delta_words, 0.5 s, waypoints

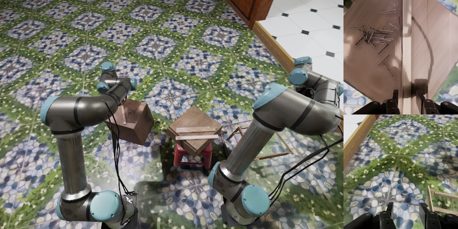R 744 876 593, 28 80 -53, -92 7 -38, 45. L -398 1025 842, 0 100 0, -96 0 -27, 32. Camera 1312, -2 82 57, 100 2 0

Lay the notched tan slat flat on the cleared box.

R right 0 close 1 L left 1 down 23 near 1 tipaway 0 close 3
